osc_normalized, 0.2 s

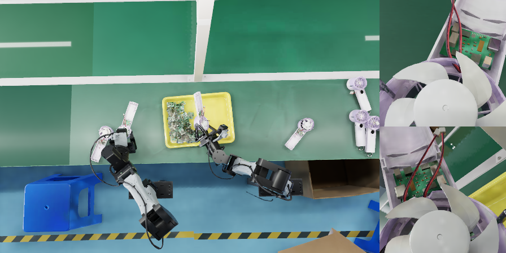R 290 66 119, 89 44 -9, 21 -59 -78, 63. L 257 417 96, 80 5 -60, 6 -100 0, 63. Camera 99 128 1475, 14 -1 -99, -2 -100 0

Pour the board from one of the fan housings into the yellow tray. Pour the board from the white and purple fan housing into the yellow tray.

[0.000, 0.047, -0.010, 0.121, -0.003, -0.055, -0.01, 0.000, 0.000, 0.000, 0.000, 0.000, 0.000, -0.02]
